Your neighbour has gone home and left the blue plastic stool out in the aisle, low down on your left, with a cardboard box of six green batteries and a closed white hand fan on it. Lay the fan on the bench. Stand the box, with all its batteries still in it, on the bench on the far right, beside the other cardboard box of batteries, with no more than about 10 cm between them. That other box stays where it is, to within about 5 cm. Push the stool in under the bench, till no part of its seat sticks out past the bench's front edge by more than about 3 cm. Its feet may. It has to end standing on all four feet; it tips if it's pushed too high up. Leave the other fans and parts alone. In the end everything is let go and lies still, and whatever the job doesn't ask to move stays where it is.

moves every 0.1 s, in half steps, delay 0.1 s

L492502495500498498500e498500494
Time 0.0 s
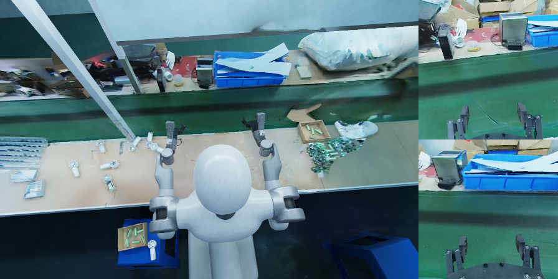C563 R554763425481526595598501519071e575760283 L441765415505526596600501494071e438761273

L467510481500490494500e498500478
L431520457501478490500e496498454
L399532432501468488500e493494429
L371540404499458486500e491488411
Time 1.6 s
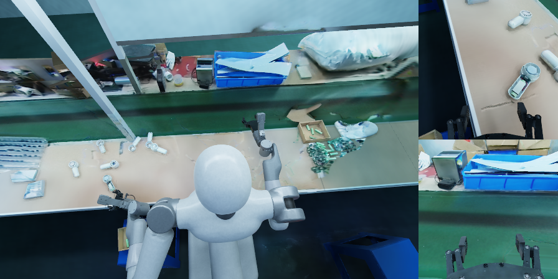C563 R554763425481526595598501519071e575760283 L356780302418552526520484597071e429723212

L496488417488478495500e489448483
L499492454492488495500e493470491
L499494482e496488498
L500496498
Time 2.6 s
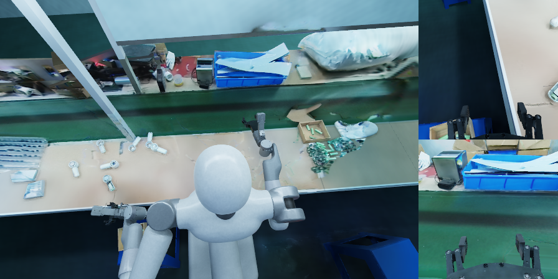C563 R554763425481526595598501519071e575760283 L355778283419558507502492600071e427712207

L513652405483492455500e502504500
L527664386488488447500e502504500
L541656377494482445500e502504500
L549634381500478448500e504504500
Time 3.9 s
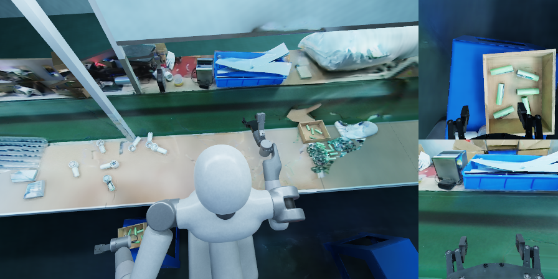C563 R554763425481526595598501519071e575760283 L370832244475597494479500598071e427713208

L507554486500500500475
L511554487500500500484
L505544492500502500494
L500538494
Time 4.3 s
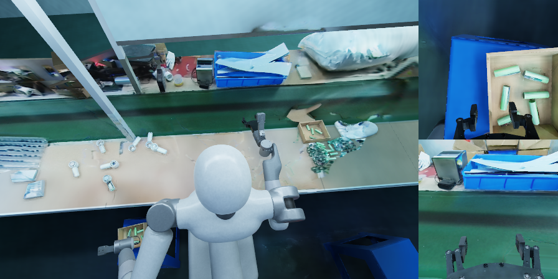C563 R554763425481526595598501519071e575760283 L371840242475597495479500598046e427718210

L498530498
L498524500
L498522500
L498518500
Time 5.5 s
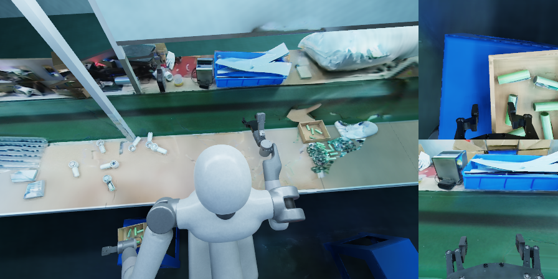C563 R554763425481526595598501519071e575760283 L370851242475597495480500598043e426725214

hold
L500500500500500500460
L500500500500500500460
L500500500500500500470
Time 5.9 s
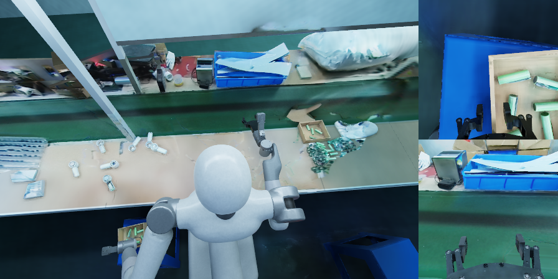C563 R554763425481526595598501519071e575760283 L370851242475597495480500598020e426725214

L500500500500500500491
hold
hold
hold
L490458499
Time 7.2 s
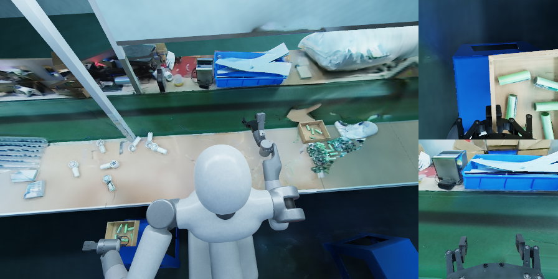C563 R554763425481526595598501519071e575760283 L363818244475597499497501600005e426703205

L471394512500522502496
L473396510498524502496e519466489
L473396510498524502496e527488490
L471396514502522504496
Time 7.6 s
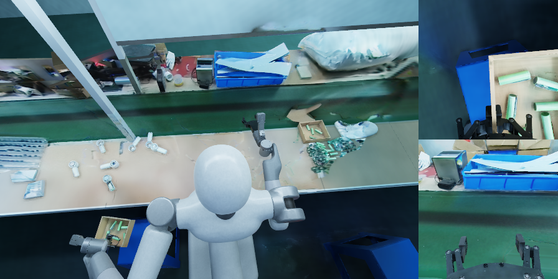C563 R554763425481526595598501519071e575760283 L358794247476597503516501599005e430694203

L471394516502522504496
L471394510500522502496e506502498
L471396514502522502496e498506500
L479438510502512502496
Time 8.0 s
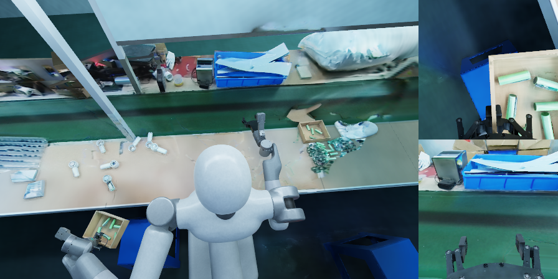C563 R554763425481526595598501519071e575760283 L353774250477597508533500595005e432693202

L490478503
hold
hold
hold
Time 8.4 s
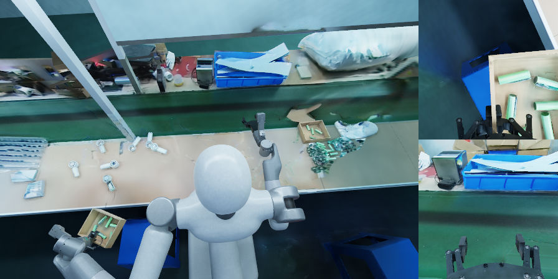C563 R554763425481526595598501519071e575760283 L351768251476597509536500593005e431693202

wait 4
L500502506500502500496e498504500
L496504526500508500496e486504505
L494506556502516500496e467504512
L495508586502522500496e452502518
L500510610502530500496e438502527
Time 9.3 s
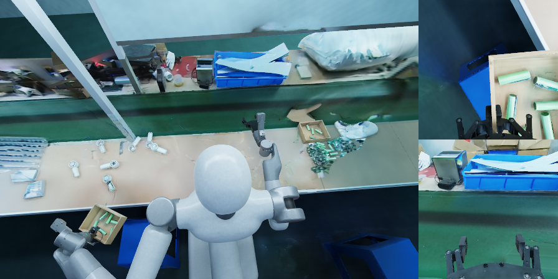C563 R554763425481526595598501519071e575760283 L350769258477597511542500591005e426693204

L510512637502536500496e425502538
L521512652502542500496e416502550
L536512665502546500496e411500561
L551514672500550500496e408500575
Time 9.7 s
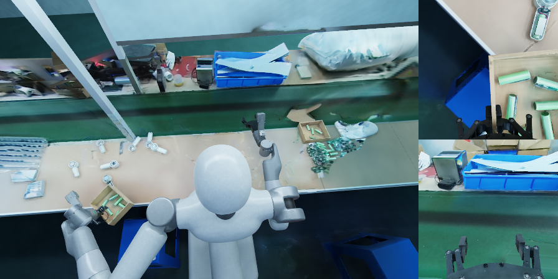C563 R554763425481526595598501519071e575760283 L352771286480596517565500576005e411693213

L573514678500554500496e407500589
L591514675502556500496e414498600
L610512667502558500496e421498610
L629512654500558500496e431496619
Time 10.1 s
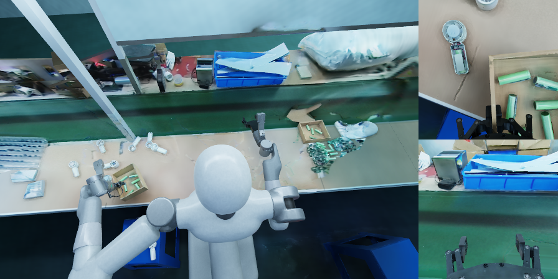C563 R554763425481526595598501519071e575760283 L368774321488596524588500547005e394692231

L642512641500558500496e442496626
L653514622500558500496e456494629
L657512600500558500496e470494628
L661514578500556500496e482494627
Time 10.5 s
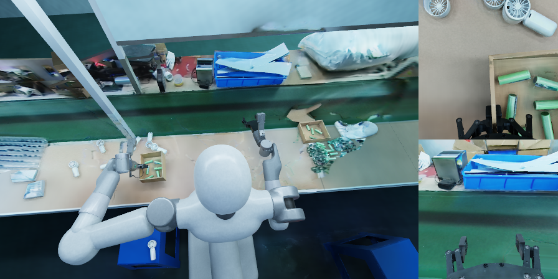C563 R554763425481526595598501519071e575760283 L397776349498596527600500507005e383691257

L656514558500552500496e493494620
L647514539498548500496e503492615
L634510526498544502496e510492605
L619508515500540502496e515494589
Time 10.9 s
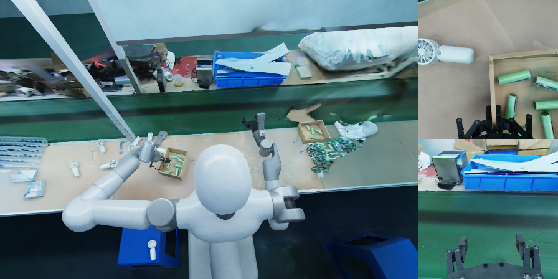C563 R554763425481526595598501519071e575760283 L427779360508596525596500472005e382690280

L602508504500534500496e518494574
L580508498498526500496e518494559
L556504498500520500496e515496543
L532502498500512500496e508498523
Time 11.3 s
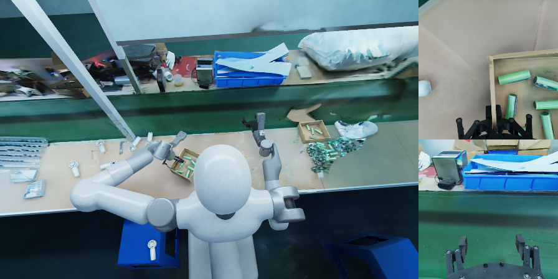C563 R554763425481526595598501519071e575760283 L445780361512597523588500453005e384689294

L512500499e503500510
hold
hold
hold
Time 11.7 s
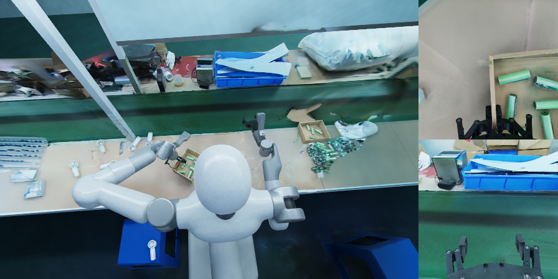C563 R554763425481526595598501519071e575760283 L449781361513597522586500448005e386689298

hold
L500530500
L500560500
L498552494
L498536494e510486523
L500528500e512480525
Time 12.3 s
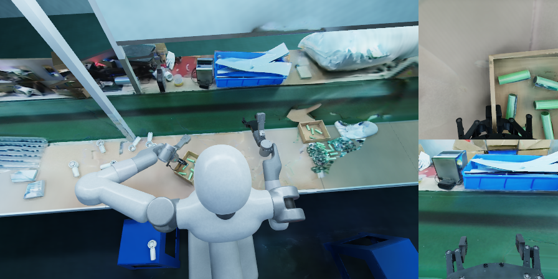C563 R554763425481526595598501519071e575760283 L450789360514597522586499448005e387690300

L496516502502500502524
L498504502502500502524
L498500502500500500518
hold
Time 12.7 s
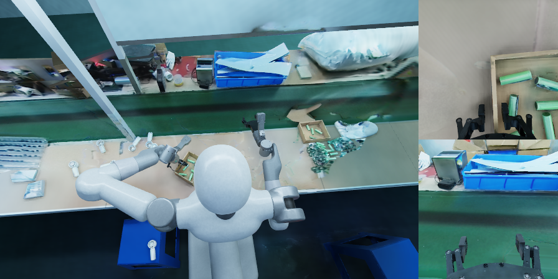C563 R554763425481526595598501519071e575760283 L450792361513597522586500449026e388688303

hold
hold
hold
L498472500500500502517
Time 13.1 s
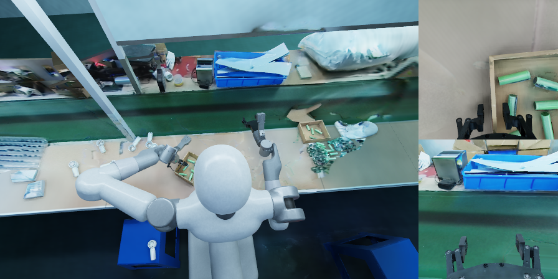C563 R554763425481526595598501519071e575760283 L450792361514597522586500449027e388688302

L498444500500500500517
L504430504502500498527
L504430504502500498518e497460484
L504458504502500500510e500468494
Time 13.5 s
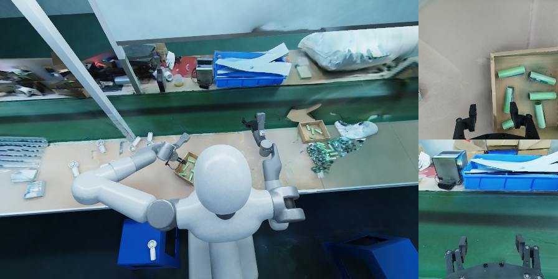C563 R554763425481526595598501519071e575760283 L449782360513597521586500449054e387685299

L502484504
hold
hold
hold
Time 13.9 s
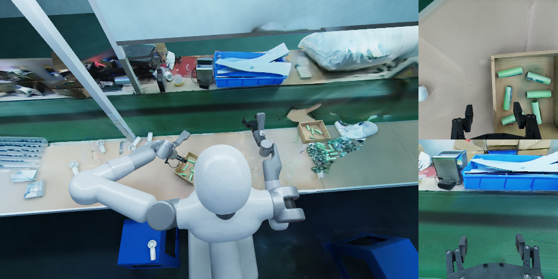C563 R554763425481526595598501519071e575760283 L449778361513597522586500449059e387682299

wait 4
L496500502e496502494
L485500509502496496500e491506481
L467500518507490492500e485512463
L446500522509482489500e480518444
L426500522511478489500e477524428
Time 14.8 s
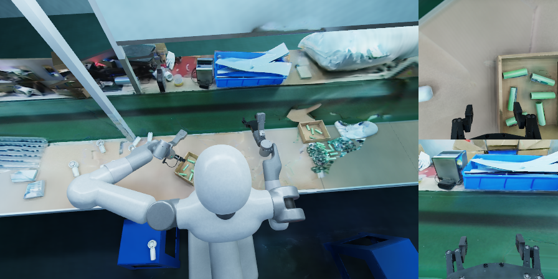C563 R554763425481526595598501519071e575760283 L445778363515595526588499452059e385683294

L404500519513474489500e478528414
L387502509513472489500e483528400
L366506496513470491500e490530389
L349510475513468493500e501530380
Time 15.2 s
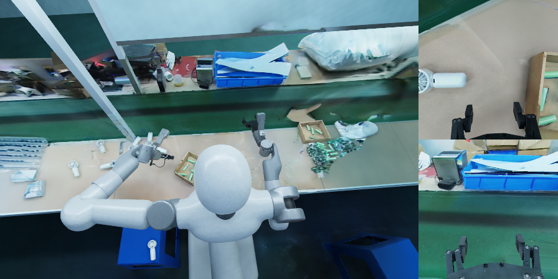C563 R554763425481526595598501519071e575760283 L426778366518591537594495467059e381688276

L338516448510468495500e512526373
L332522419506468498500e524524369
L335522397504468500500e538522372
L343524372502468502500e550516375
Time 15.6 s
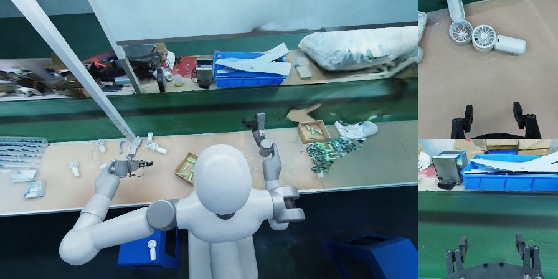C563 R554763425481526595598501519071e575760283 L394781354511588546599494487059e385694250

L355528345498470504500e559510380
L375528326492472505500e566506391
L396526318490472505500e572502403
L419522319488474503500e573498415
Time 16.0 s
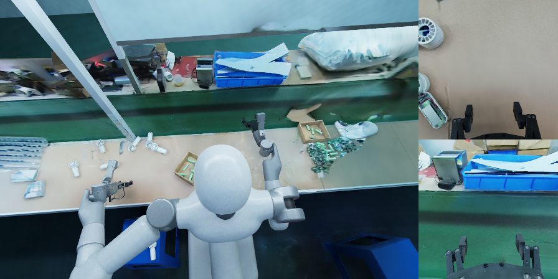C563 R554763425481526595598501519071e575760283 L366786323499589545600497506059e396696228

L441518325486478501500e569496431
L460514343488482501500e565496443
L474510368490484501500e555496456
L485506401492488499500e542496469
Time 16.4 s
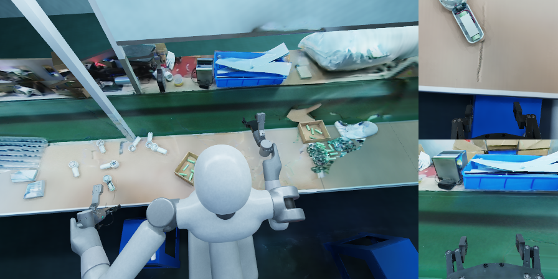C563 R554763425481526595598501519071e575760283 L356789293493593537598499519059e409696215

L493502439494492500500e523496484
L496500474e511496493
L497500492
L498500496
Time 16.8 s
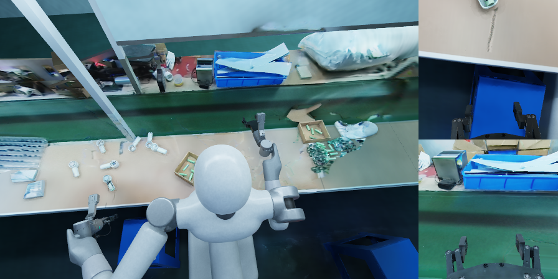C563 R554763425481526595598501519071e575760283 L355790280492594533597500525059e414695211

L498500496
L498500496
L498500496
L498500496
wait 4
R488496501500498502500e502500504
R454482504500492504500e507498515
R406464503500482506500e514496529
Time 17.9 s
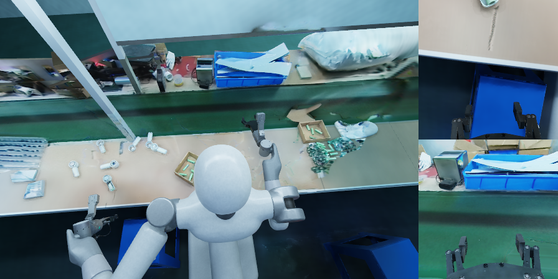C563 R552763425480526594598503520071e576760284 L355790279491594533597500525059e414695211

R362450498499472508500e519492544
R333448483497464508500e522488554
R313454460494458504500e527482562
R307470433490454499500e531476567
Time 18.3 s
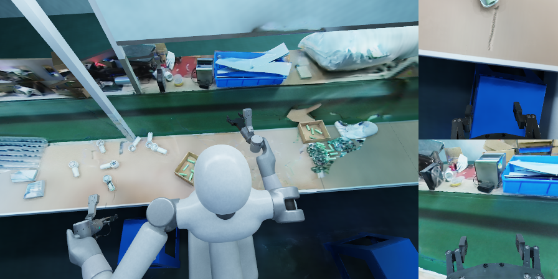C563 R523755422459527587591510540071e579758292 L355790279492594533597500525059e414695211

R315492406486452493500e533472569
R336520385481452485500e533466567
R366544369480452476500e531462565
R400562364480456472500e532460559
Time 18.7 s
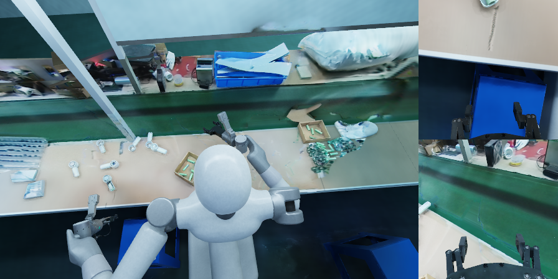C563 R490755405437538567576513564071e585753304 L355790279492594533597500525059e414695211

R436574367480462470500e530460552
R469576379482468469500e527462544
R491570401486474473500e522468534
R503554428490480479500e516476523
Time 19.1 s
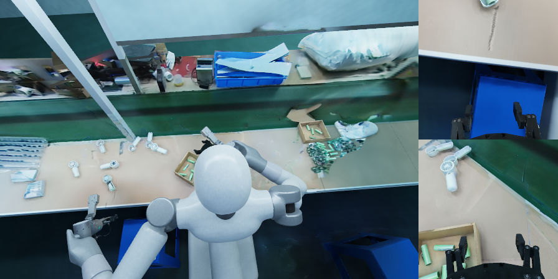C563 R475771375432562539556511582071e591745315 L355790279492594533597500525059e414695211

R507534456493488485500e511484515
R503512484498496494500e503492508
hold
hold
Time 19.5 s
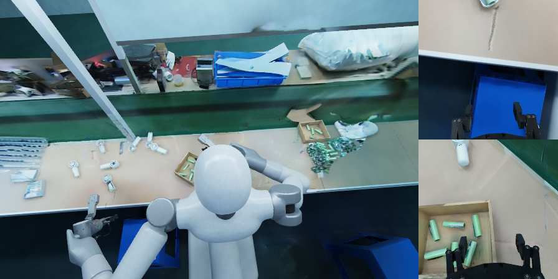C563 R475777367435569531551510585071e593742318 L355790279492594533597500525059e414695211

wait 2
R496514504500500500489
R490530505500500500489
R486538505500498500483
R484538503500498500489
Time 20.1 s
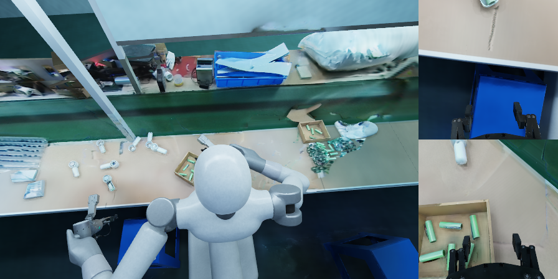C563 R474781368435569531551510585060e592742318 L355790279492594533597500525059e414695211

R486538505500500500486
R484536503500498500491
R486532503498498500493
R488528503
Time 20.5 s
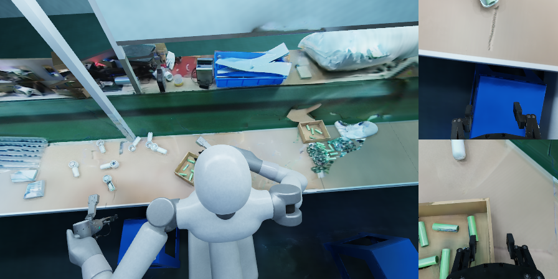C563 R472788369434569531550510586044e590743319 L355790279492594533597500525059e414695211

R492514501500500500460
R496504500500500500460
R498500500500500500471
R498500500500500500491
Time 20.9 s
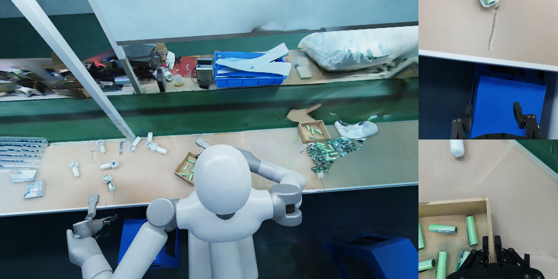C563 R471791369434569530550510586008e589743319 L355790279492594533597500525059e414695211

R498500500500500500494
R498500500500500500494
R498500500500500500494
R500464500
R500430500
R496406504
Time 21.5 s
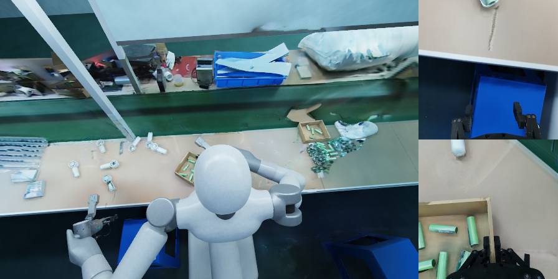C563 R471787369435570530551510586007e589743320 L355790279492594533597500525059e414695211

R498406506
R496440504e500484520
R496474504e505484516
hold
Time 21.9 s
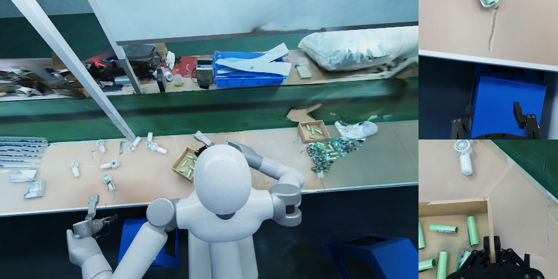C563 R470774369435569530551510586007e588741322 L355790279492594533597500525059e414695211

hold
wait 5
R504500506e500500500
R510498521500504502494e504502494
R527496546500512504494e509506487
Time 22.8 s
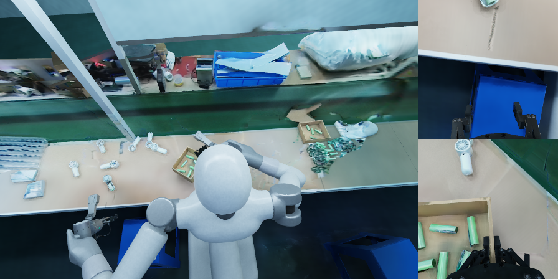C563 R470773369434569530550510586007e589741323 L355790279491594533597500525059e414695211

R543496565500516506494e514510479
R560496581499520508494e518512473
R581500594497526510494e521512467
R604504604497528510494e525512462
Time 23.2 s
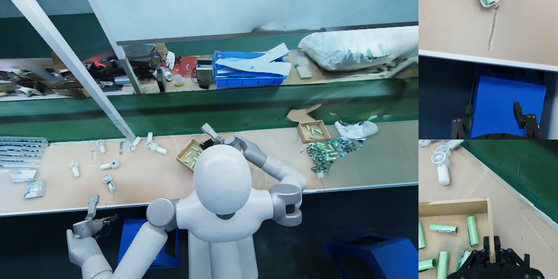C563 R480772384435566538559513579007e591742319 L355790279491594533597500525059e414695211

R630510608499530508494e527512458
R652514606500534506494e528512454
R675520598498534504494e528510452
R696524585498534502494e530506450
